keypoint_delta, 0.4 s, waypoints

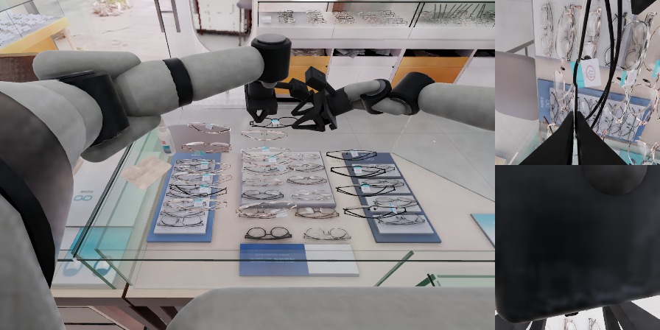R 123 367 525, -81 56 19, 9 -19 98, 43. L 27 368 528, -1 97 22, 8 22 -97, 3. Base. Camera 668, 0 71 70, 100 1 0

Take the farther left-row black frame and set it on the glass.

R500502500502498514500504485 L500500500499499505500501496 B500500500
